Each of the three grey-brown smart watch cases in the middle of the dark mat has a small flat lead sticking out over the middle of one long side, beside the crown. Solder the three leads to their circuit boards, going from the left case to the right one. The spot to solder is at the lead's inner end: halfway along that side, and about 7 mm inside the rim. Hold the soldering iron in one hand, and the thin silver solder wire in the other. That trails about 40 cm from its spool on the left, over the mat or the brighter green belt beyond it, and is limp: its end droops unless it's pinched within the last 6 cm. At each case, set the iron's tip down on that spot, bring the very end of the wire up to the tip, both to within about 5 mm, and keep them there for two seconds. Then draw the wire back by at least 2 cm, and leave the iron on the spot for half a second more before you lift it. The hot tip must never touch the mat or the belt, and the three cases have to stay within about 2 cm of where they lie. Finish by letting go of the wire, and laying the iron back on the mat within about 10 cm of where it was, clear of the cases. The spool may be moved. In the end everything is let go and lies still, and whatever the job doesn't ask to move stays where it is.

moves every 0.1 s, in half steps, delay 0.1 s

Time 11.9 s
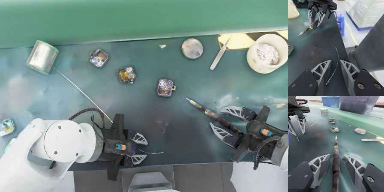C580 R542702272431556547556500583040e567635172 L497702253567574493488501401023e410641193

hold
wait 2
R500498500 L500502500
L500504500
R500496500500500500460 L500504500500500500478
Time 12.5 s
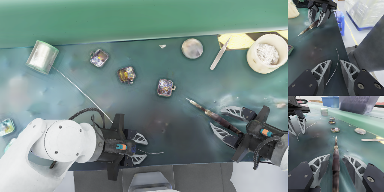C580 R542702272431556547556500583040e567635172 L497702253567574493489500401023e410642193

R500496500500500500460 L500504500500500500478
R500498500500500500475 L498504498500500500491
R500500500500500500483 L498504496
R500498500500500500483 L498504498
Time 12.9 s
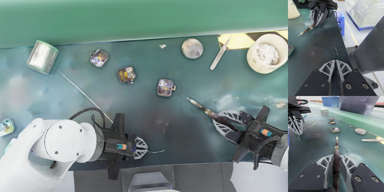C580 R542702272431556547556500583017e567635172 L497702254567574493489501401000e410642193

R500498500500500500483 L498504498
R502492500 L498504498
R502488500 L496504498
R500486500 L498504498
R500486500 L498504498
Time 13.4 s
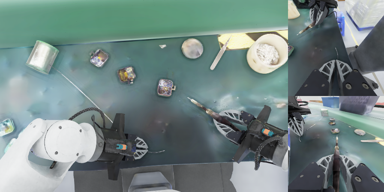C580 R542700272431556547556500583017e567634172 L497702254567574493489501401000e410642193

R500490500 L498504498
R500492500 L498504498
R500490500 L498504498
R500490500 L498504498
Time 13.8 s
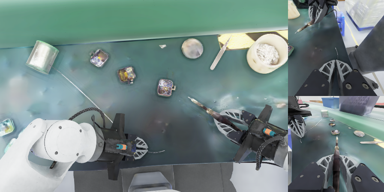C580 R542698272431556547556500583017e567634171 L497702254567574493489501401000e410642193

R500490500 L498504498
R500490500 L498504498
R500490500 L498504498
R500490500 L498504498
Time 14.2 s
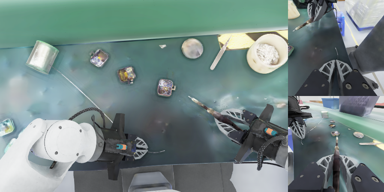C580 R542696272431556547556500583017e567633171 L497702254567574493489501401000e410642193

R500490500 L498504498
R500490500 L498504498
R500490500 L498504498
R500490500 L498504498
